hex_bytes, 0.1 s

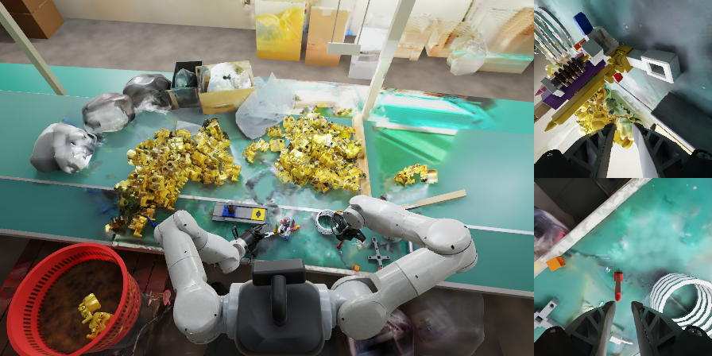R 322 1159 463, 0 100 1, -71 -1 70, 19. L -19 1241 546, 60 36 71, -69 69 24, 17. Camera 1310, -1 84 54, 100 1 0

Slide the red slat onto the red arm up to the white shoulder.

7F47F283E800800800C60800800800800800800CA6
